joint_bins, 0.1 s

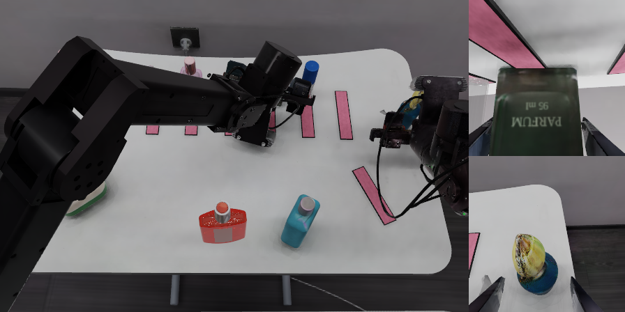R joints -1 112 26 53 2 1, 395 -323 54, 82 -6 -57, -7 -100 0, 59. L joints -44 142 95 5 -22 164, 479 -78 51, 72 -22 -65, 30 95 1, 76. Camera -5 -5 691, 45 -1 -89, 0 -100 1

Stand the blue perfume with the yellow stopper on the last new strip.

128 132 132 129 128 128 173 127 124 123 128 128 128 220
